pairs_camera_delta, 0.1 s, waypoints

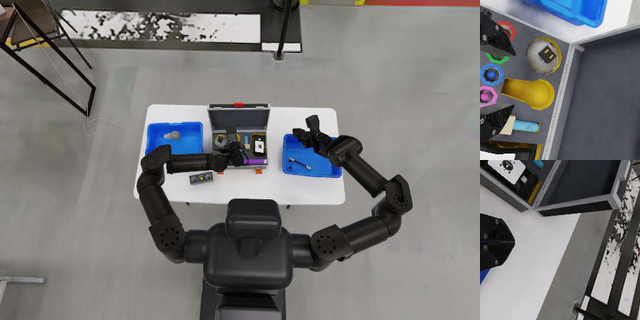R 283 -148 1238, -34 -37 87, 88 -45 15, 0. L -39 -74 1260, -12 -21 97, 97 -23 7, 61. Camera 1330, 0 -32 -95

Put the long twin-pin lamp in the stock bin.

R: position x=+0 y=+0 z=+1 rotation rx=+0.1 ry=+0.0 rz=+0.2 | L: position x=-24 y=+4 z=-4 rotation rx=+0.0 ry=-0.9 rz=-2.3 grip=+1
